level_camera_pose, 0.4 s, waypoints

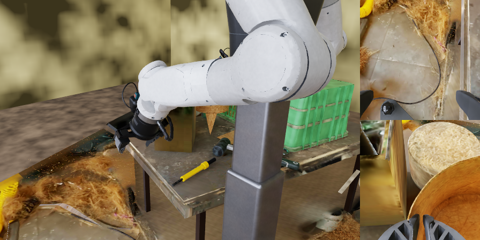R 127 339 1219, -67 73 15, 20 -2 98, 7. L -127 368 749, -34 81 47, 80 -1 59, 82. Camera 539, 0 35 93, 100 0 0
R532585555433573515520498598007 L468592437466581547580499559082

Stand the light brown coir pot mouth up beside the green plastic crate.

R532605555433573514520499598000
